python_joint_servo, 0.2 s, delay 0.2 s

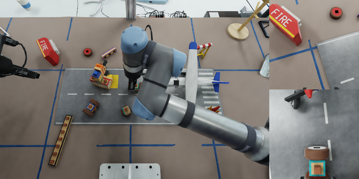R joints 33 -38 78 -91 112 163, 487 -18 77, 0 1 -100, -99 13 0, 48. L joints -51 -94 -113 -110 -115 -39, 490 411 172, 24 -10 -97, -31 -95 2, 49. Camera 226 -18 691, 35 -1 -94, -1 -100 1
right.servo_j([0.575, -0.657, 1.369, -1.592, 1.947, 2.839])
right.gripper.move(0.048)
left.servo_j([-0.891, -1.649, -1.978, -1.928, -2.013, -0.688])
left.gripper.move(0.049)

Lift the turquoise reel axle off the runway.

right.servo_j([0.554, -0.682, 1.287, -1.481, 1.933, 2.857])
left.gripper.move(0.048)
